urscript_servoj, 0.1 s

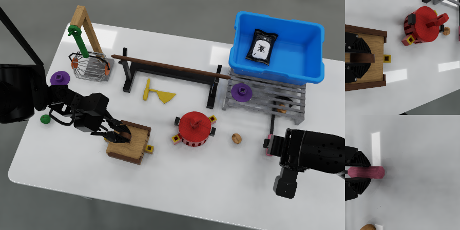R joints -62 -52 95 -93 63 -21 47, 457 -246 27, 34 -1 -94, 4 100 1, 20. L joints -97 52 -151 -85 51 -23 -34, 381 212 98, -6 -65 -76, -100 9 0, 14. Camera 142 22 896, 39 7 -92, 18 -98 0
servoj([-1.0749, -0.9109, 1.6660, -1.6171, 1.0928, -0.3684, 0.8188]) # right
rq_move(204) # right
servoj([-1.6940, 0.9028, -2.6368, -1.4832, 0.8832, -0.3997, -0.5975]) # left
rq_move(218) # left

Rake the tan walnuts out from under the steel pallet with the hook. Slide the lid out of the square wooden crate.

servoj([-1.0561, -0.9424, 1.6714, -1.6745, 1.1009, -0.3425, 0.8372]) # right
rq_move(239) # right
servoj([-1.6901, 0.8992, -2.6377, -1.4812, 0.8845, -0.3935, -0.5935]) # left
rq_move(255) # left
